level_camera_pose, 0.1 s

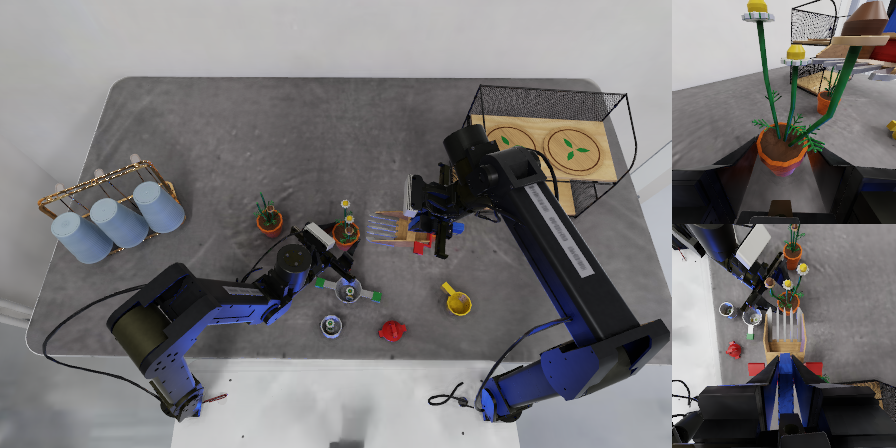R 144 681 307, -42 90 7, 17 1 99, 14. L 13 807 338, 63 32 70, 74 0 -67, 59. Camera 887, -1 91 41, 100 1 0
R536670327458590507517501599014 L503702335563532570574500433059

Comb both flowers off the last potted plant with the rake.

R536670327458590507518501598000 L504700333568531567570500429018
